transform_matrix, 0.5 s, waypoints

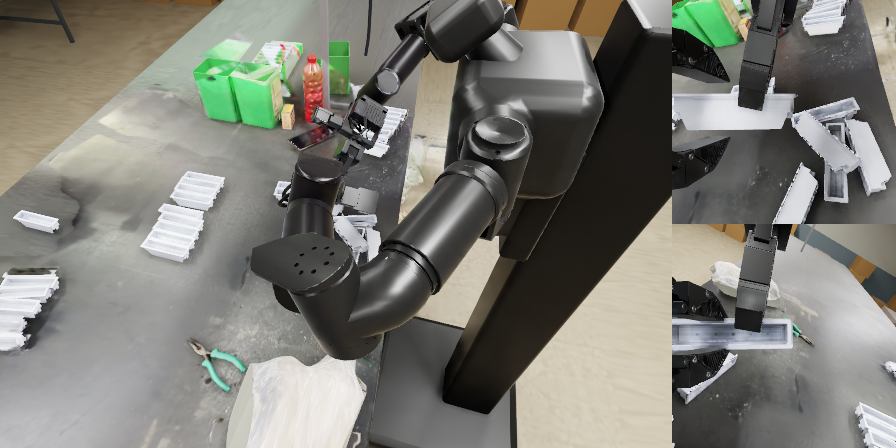R 317 18 196, 18 84 -52, 46 -54 -71, 28. L 347 45 210, 29 -57 -76, 0 80 -60, 60. Camera 82 711 893, 20 -65 -73, -96 -29 0
right matrix: 0.870 0.459 0.178 0.317 0.112 -0.537 0.836 0.018 0.479 -0.708 -0.519 0.196; gripper: 0.028
left matrix: -0.956 -0.002 0.292 0.347 -0.178 0.799 -0.575 0.045 -0.232 -0.602 -0.764 0.210; gripper: 0.060

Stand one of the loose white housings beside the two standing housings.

right matrix: 0.872 0.457 0.173 0.317 0.115 -0.535 0.837 0.018 0.475 -0.710 -0.519 0.195; gripper: 0.021
left matrix: -0.954 -0.004 0.301 0.333 -0.184 0.799 -0.573 0.063 -0.238 -0.602 -0.763 0.244
